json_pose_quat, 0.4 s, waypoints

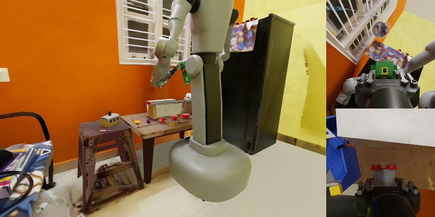R 382 -325 55, -3 1 -100, 100 9 -3, 60. L 247 22 488, 19 -90 39, -87 3 50, 48. Camera -814 885 450, 81 -53 -25, -54 -84 1
{"right": {"position": [0.382, -0.325, 0.055], "rotation": [0.016, -0.674, -0.738, 0.005], "gripper": 0.060}, "left": {"position": [0.247, 0.022, 0.488], "rotation": [0.685, 0.510, -0.211, 0.474], "gripper": 0.048}}

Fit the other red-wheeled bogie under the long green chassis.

{"right": {"position": [0.324, -0.317, 0.205], "rotation": [0.136, -0.702, -0.699, -0.020], "gripper": 0.019}, "left": {"rotation": [0.685, 0.511, -0.211, 0.475], "gripper": 0.003}}
